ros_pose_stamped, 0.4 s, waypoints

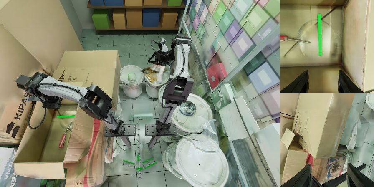R 360 -80 429, 27 73 -63, 30 -68 -67, 49. L 107 464 368, 9 27 -96, 100 0 9, 42. Camera -188 13 994, 49 -2 -87, -2 -100 1
right_pose: {position: {x: 0.3605, y: -0.0796, z: 0.4292}, orientation: {x: -0.897, y: -0.088, z: -0.187, w: 0.390}}
right_gripper: {position: 0.0491}
left_pose: {position: {x: 0.1072, y: 0.4641, z: 0.3681}, orientation: {x: -0.696, y: -0.704, z: -0.127, w: 0.063}}
left_gripper: {position: 0.0422}

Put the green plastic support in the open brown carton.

right_pose: {position: {x: 0.3605, y: -0.0797, z: 0.4291}, orientation: {x: -0.897, y: -0.089, z: -0.187, w: 0.390}}
right_gripper: {position: 0.0496}
left_pose: {position: {x: 0.1070, y: 0.4636, z: 0.3741}, orientation: {x: -0.693, y: -0.705, z: -0.136, w: 0.067}}
left_gripper: {position: 0.0420}
